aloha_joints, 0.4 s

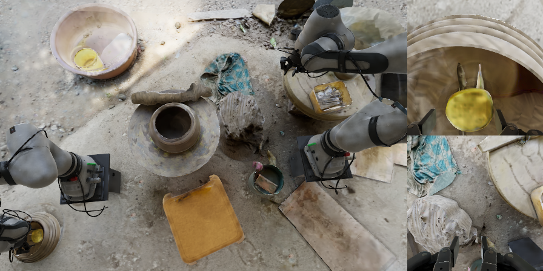R joints 33 -26 -6 -156 -3 130 47, 330 -442 529, 0 0 -100, -30 -95 0, 35. L joints 119 67 4 -109 -39 175 63, -313 1007 65, 0 0 -100, 100 8 0, 82. Camera -230 -1 1448, 30 -1 -95, -9 -100 -2
[2.074, 1.164, 0.064, -1.909, -0.675, 3.050, 1.108, 0.92, 0.577, -0.453, -0.111, -2.720, -0.060, 2.264, 0.815, 0.39]

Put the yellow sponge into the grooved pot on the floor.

[1.951, 0.793, 0.191, -2.189, -0.651, 2.921, 1.064, 0.92, 0.577, -0.453, -0.111, -2.720, -0.060, 2.264, 0.815, 0.38]
